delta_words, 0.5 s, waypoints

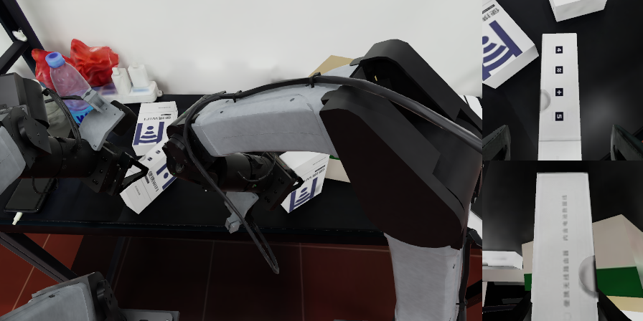R 72 463 329, 64 66 39, -55 3 84, 36. L -216 433 349, 40 75 53, 80 0 -60, 70. Camera 555, -3 78 62, 100 3 0

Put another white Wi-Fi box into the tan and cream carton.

R right 12 up 57 near 10 tipaway 6 cw 9 tipleft 8 close 36 L right 0 tipaway 0 open 1
